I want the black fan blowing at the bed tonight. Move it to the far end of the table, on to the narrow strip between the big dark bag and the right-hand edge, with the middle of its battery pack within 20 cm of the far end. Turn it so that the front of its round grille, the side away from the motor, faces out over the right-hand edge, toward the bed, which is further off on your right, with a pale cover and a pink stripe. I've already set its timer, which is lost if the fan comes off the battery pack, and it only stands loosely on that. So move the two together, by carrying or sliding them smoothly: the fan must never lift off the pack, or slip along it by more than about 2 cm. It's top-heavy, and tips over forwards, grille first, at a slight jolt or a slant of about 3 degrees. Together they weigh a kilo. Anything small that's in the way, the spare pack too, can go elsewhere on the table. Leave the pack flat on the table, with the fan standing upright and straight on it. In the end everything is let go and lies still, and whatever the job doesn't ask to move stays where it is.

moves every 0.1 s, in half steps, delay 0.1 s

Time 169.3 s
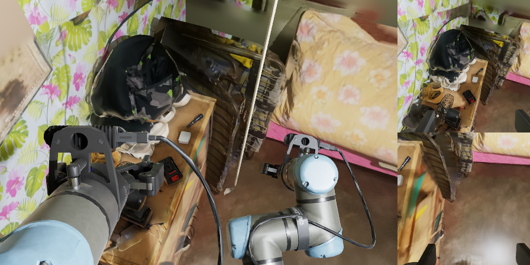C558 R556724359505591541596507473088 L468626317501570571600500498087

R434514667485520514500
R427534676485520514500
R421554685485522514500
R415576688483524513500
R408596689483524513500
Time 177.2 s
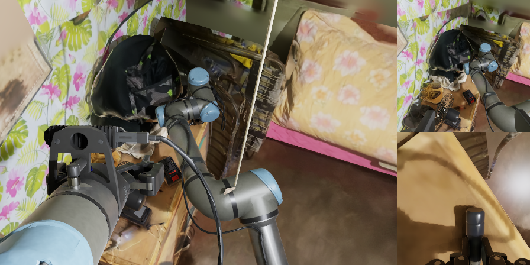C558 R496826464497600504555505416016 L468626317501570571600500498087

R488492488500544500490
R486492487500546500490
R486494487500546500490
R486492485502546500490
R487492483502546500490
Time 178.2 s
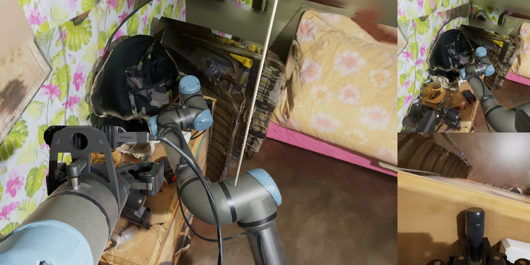C558 R491826455501600505487505401016 L468626317501570571600500498087

R489492472500524500490
R491492480500512500490
R489494480
R488494478
R487494469
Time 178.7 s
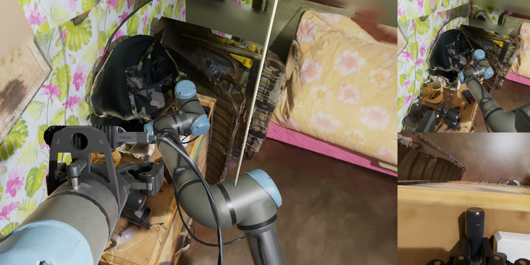C558 R489826450502600504476505403016 L468626317501570571600500498087

R492492478
R493492481
R493492483
R491494480
R491494482
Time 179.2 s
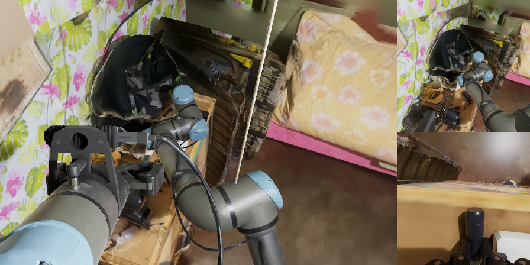C558 R487826445502600504476505403016 L468626317501570571600500498087

R493494484
R494494489
R495494491
R496494489
R494494487
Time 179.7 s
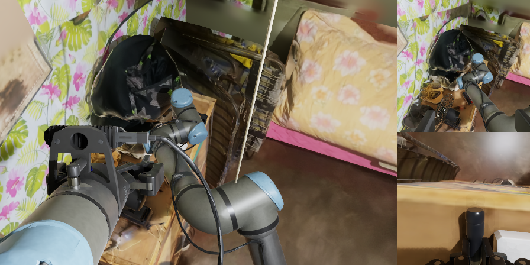C558 R486826442502600504476505403016 L468626317501570571600500498087

R494494489
R495494491
R495494493
R495494493
R495494493
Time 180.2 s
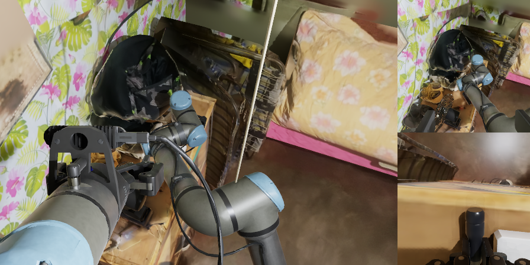C558 R485826439502600504476505403016 L468626317501570571600500498087

R497494493
R499494496
R498494498
R498494498
R497494495
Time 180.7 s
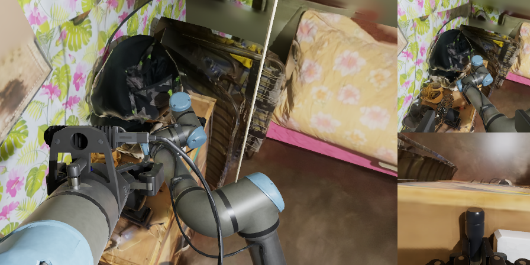C558 R485826438502600504476505403016 L468626317501570571600500498087

R497496495
R497496495
R496496497
R497494495
R497494495
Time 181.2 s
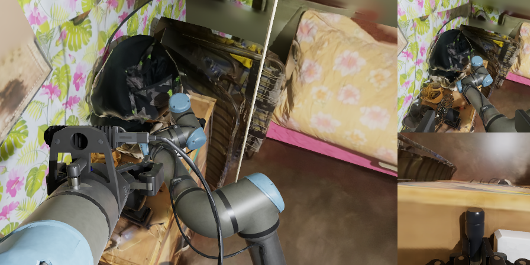C558 R484826437502600504476505403016 L468626317501570571600500498087

R498494498
R498496498
R498498500
hold
R498496502
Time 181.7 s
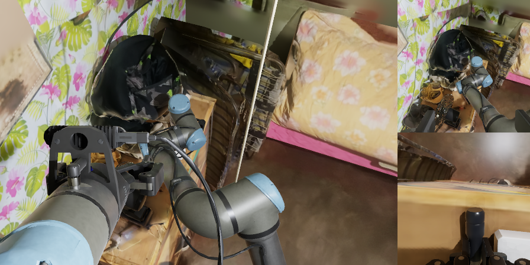C558 R484826436502600505476505403016 L468626317501570571600500498087

hold
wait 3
R500498500500500500514
R500498500500500500514
R500500500500500500514
R500500500500500500505
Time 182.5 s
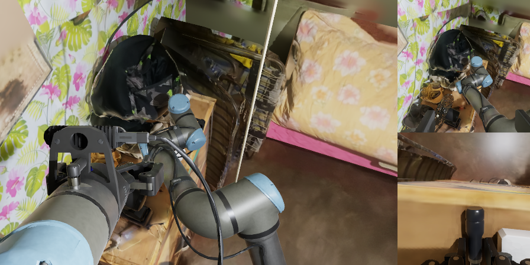C558 R484826436502600505476505403030 L468626317501570571600500498087

hold
hold
hold
hold
hold
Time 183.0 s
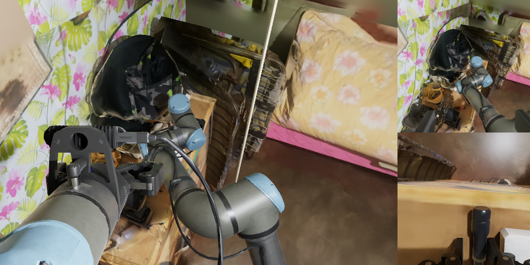C558 R484825436502600505476505403030 L468626317501570571600500498087

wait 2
R500488500
R500476500
R500466500
R500470500
R502472498500500500532
R505470497500500500532
R507466495500500500530
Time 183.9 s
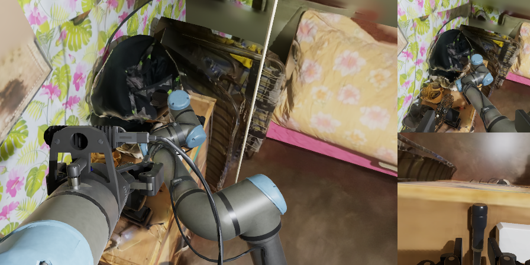C558 R484818436502600505476505403051 L468626317501570571600500498087

R507472495502500500517
R509474493502500500531
R512474492500500500526
R514470490500500500524
R512476492500500500511
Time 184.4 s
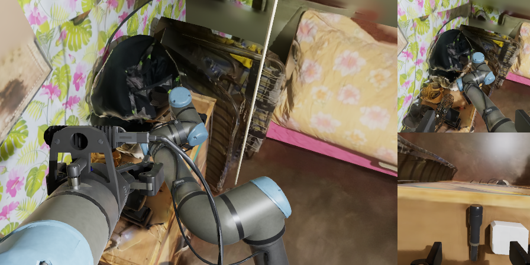C558 R486813434502600505476505403088 L468626317501570571600500498087

R512476492
R514476490
R519474487
R514482492
R507492497
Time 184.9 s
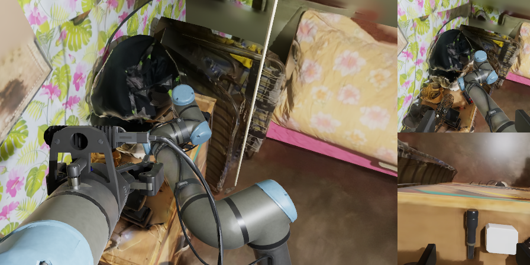C558 R489807432502600506476506403088 L468626317501570571600500498087

hold
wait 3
R498500498500494500500
R496502497502488500500
R493504495504480501500
R489506492506474501500
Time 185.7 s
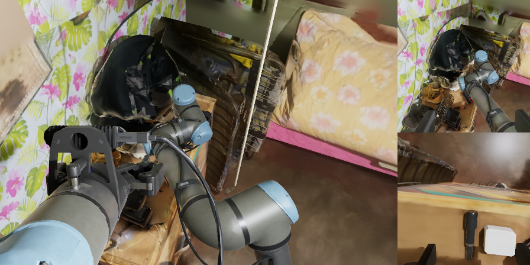C558 R489808432501600507481507402088 L468626317501570571600500498087

R488504490506466501500
R486506487508462501500
R484506485510456500500
R483506481513452498500
R483504481513448498500
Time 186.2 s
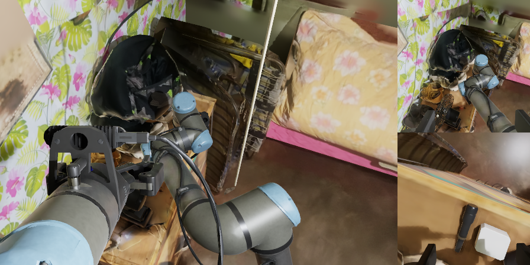C558 R485809429498599513512513402088 L468626317501570571600500498087

R483504479515446496500
R482506477517442497500
R480506472517440495500
R483504471517438493500
R483502467520436491500
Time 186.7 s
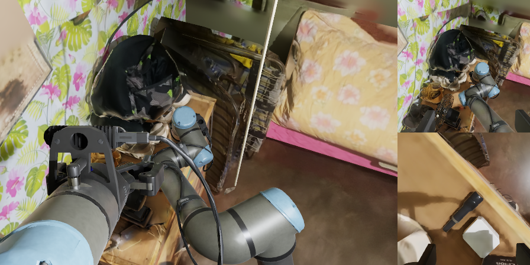C558 R481810423492597525558524422088 L468626317501570571600500498087

R486502465522434492500
R486500463522436490500
R486500461522436490500
R487498459522438488500
R489498459522438488500
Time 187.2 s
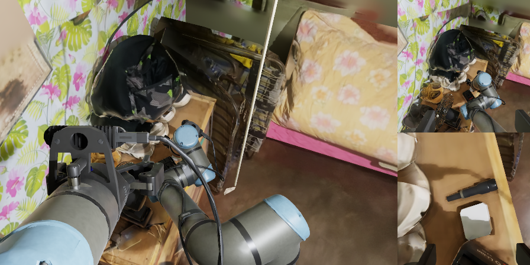C558 R479810416486593535587528460088 L468626317501570571600500498087

R489496458523440486500
R493496456525440486500
R493494456525444484500
R495494459525448486500
R495494461523452486500
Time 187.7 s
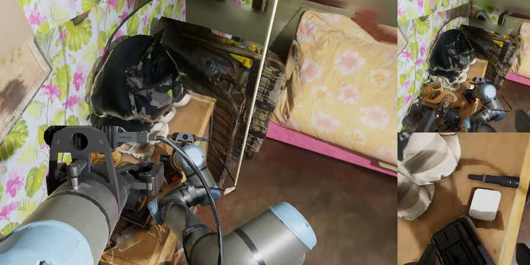C558 R477809406478587544598520508088 L468626317501570571600500498087

R499494461521454485500
R498494463519458485500
R500494465519462487500
R501496470516468489500
R501496474514474490500
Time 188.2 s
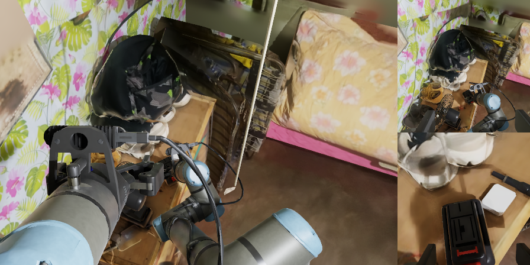C558 R477808398472583549590505542088 L468626317501570571600500498087

R500496478512480492500
R501496484509484495500
R500498490507490497500
R501500496
hold
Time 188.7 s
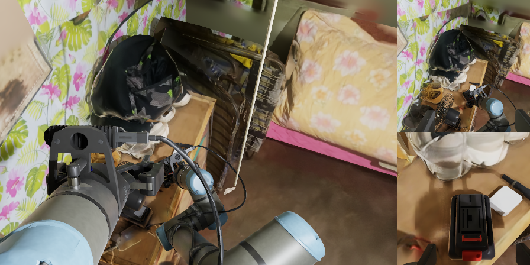C558 R477807395470581551586500550088 L468626317501570571600500498087

hold
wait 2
R495510505
R492518513
R487526518
R487526518
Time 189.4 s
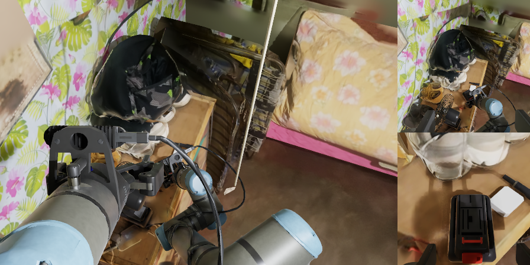C558 R476809397470581551586500551088 L468626317501570571600500498087

R487528518
R489526518498502500500
R489524516
R492516511
R492516509
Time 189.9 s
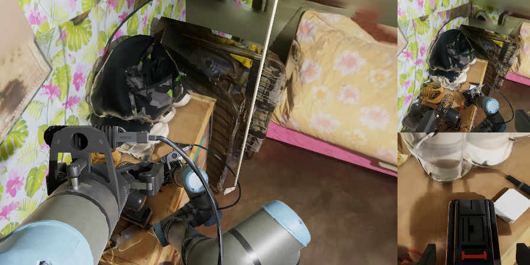C558 R474815401471581551587500550088 L468626317501570571600500498087

R494516509
R492518511
R494518509
R494516509
R495516507
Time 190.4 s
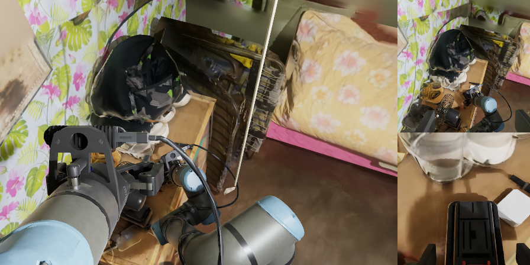C558 R473818403471581551587500550088 L468626317501570571600500498087

R495512507
R497512508
R497510508
R497510506
R497510506
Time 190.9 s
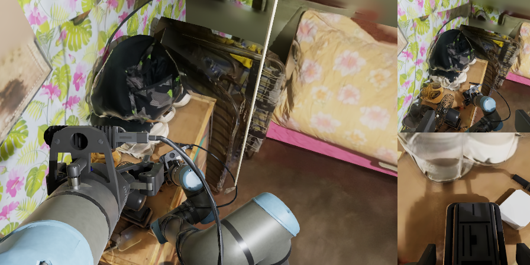C558 R472820404471581551587500550088 L468626317501570571600500498087

R497510506
R497508506
R497506504
R497506504
R497508504
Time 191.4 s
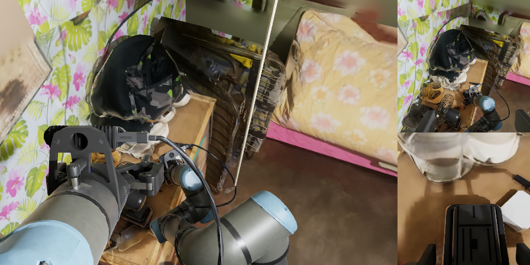C558 R471821405471581551587500550088 L468626317501570571600500498087

R497508504
R498508502
R497506504
R497506504
R497506504
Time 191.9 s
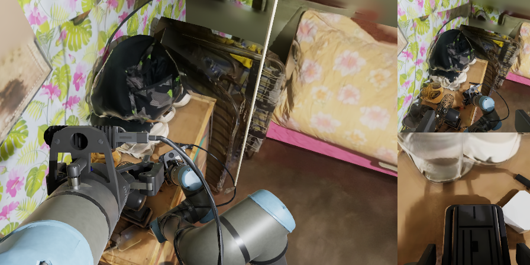C558 R471822406471581551587500550088 L468626317501570571600500498087

R500508502
R497506504
R497506504
R498504502
R500504500
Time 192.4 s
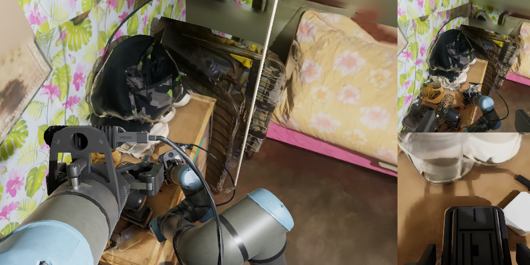C558 R471823406471581551587500550088 L468626317501570571600500498087

hold
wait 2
R500502500500500500465
R500502500500500500465
R500500500500500500467
R500500500500500500483
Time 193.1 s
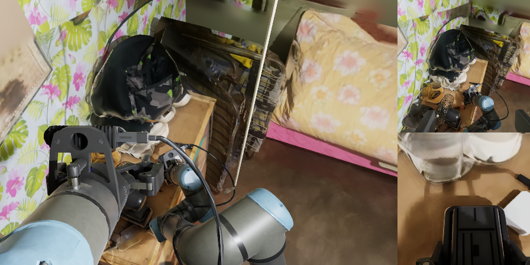C558 R470823406471581551587500550069 L468626317501570571600500498087

R500502500500500500484
R500500500500500500484
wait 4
R503490494
R504480489
R504480489
R503484484502498500490
R504490476
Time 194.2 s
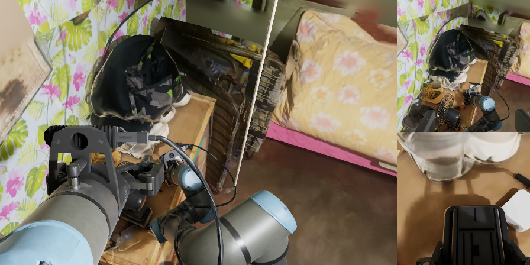C558 R471822404471581550587500550069 L468626317501570571600500498087

R505488468502494500490
R505488470502494500490
R505488470502494502490
R507488471502494502490
R505490468502494502490
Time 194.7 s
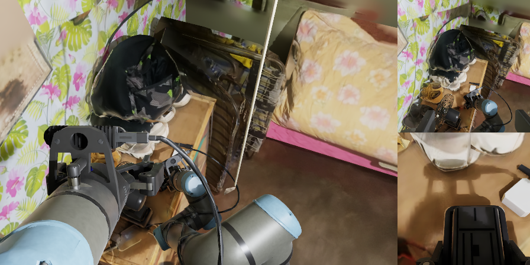C558 R473820397469581549585500553069 L468626317501570571600500498087

R505492468502494500490
R505494468502496500490
R505492468502494500490
R505494468500494500490
R505494468500494500490
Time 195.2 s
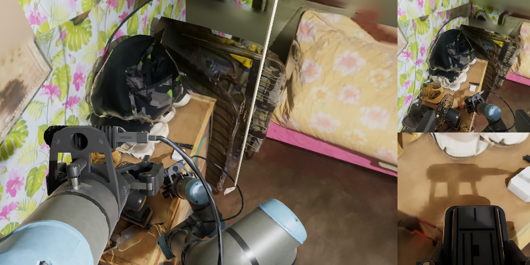C558 R475820390467581548582500557069 L468626317501570571600500498087

R505494468500494502490
R504494474502494502490
R502494474502494502490
R502494474502494500490
R502494468502494500490
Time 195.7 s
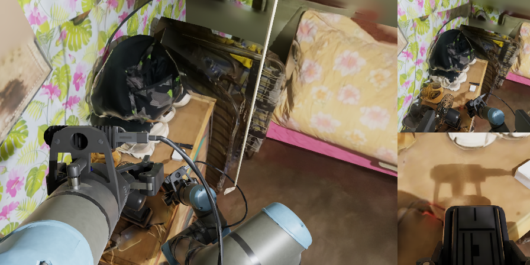C558 R476820383465581546580500561069 L468626317501570571600500498087

R500494467502494500490
R500494467502494500490
R502494468502494500490
R502494468502494502490
R501494474502494502490
